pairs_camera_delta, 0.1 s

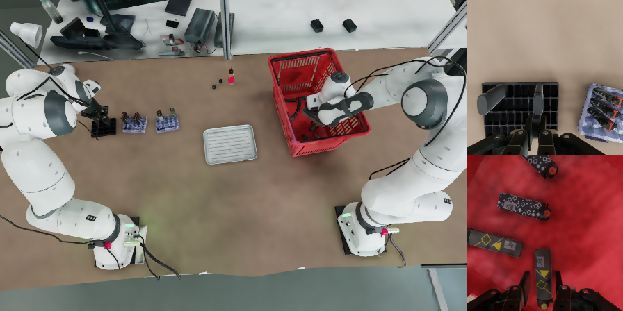R 419 -162 1314, 1 41 91, -73 -62 28, 34. L -654 -183 1283, 5 38 92, 98 -19 3, 10. Camera 1166, -1 -41 -91

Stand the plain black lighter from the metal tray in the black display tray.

R: position x=+0 y=+2 z=+6 rotation rx=+0.0 ry=+0.0 rz=+0.0 grip=+1 | L: position x=+3 y=-7 z=+4 rotation rx=-2.0 ry=-1.4 rz=+1.2 grip=-10
